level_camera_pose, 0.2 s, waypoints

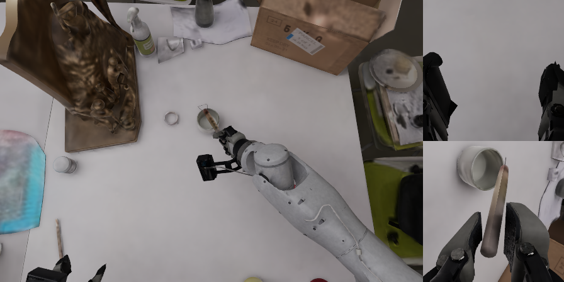R 30 734 202, -45 74 51, -28 -65 70, 20. L -314 698 -143, 14 64 76, 98 0 -18, 80. Camera 940, 0 97 25, 100 0 0
R507683300455574551472435570020 L421674214514564576598500482080

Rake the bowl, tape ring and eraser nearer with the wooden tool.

R511677291457578545470441575000
